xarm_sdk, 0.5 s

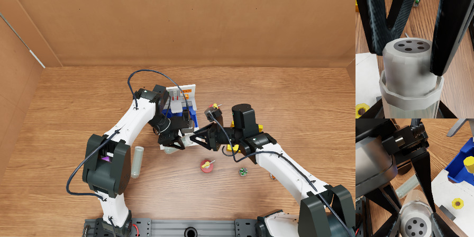R 291 -7 198, 17 89 -42, 72 -41 -56, 30. L 282 40 153, -30 -61 -73, -95 11 29, 39. Camera -18 47 923, 46 1 -89, 1 -100 -1
right.set_servo_cartesian([290.8, -6.6, 197.7, -126.7, -45.3, 16.9])
right.set_gripper_position(268)
left.set_servo_cartesian([282.0, 40.0, 153.2, 158.4, -38.0, -83.1])
left.set_gripper_position(346)

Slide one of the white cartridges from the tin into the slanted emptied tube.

right.set_servo_cartesian([290.5, -3.6, 194.6, -126.7, -45.1, 16.8])
right.set_gripper_position(231)
left.set_gripper_position(258)
